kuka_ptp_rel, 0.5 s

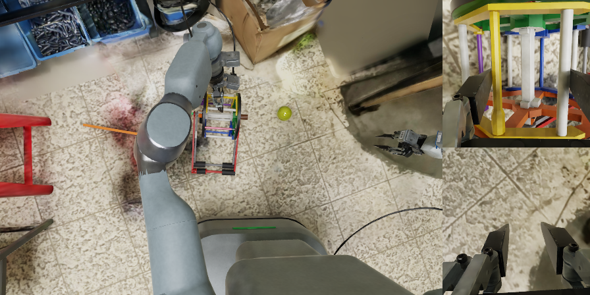R joints -48 7 -15 80 27 3 -56, 354 -470 233, 14 40 -91, 94 -34 0, 33. L joints -8 -78 82 -29 -35 10 79, 504 113 168, -38 -24 -89, -92 7 38, 68. Camera 293 200 1105, 5 -9 -100, -1 -100 9

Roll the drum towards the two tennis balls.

R: GRIP(34.2)
L: PTP_REL {A1 -9.30, A2 12.95, A3 -0.37, A4 -23.20, A5 0.17, A6 8.01, A7 -1.72}
L: GRIP(26.4)
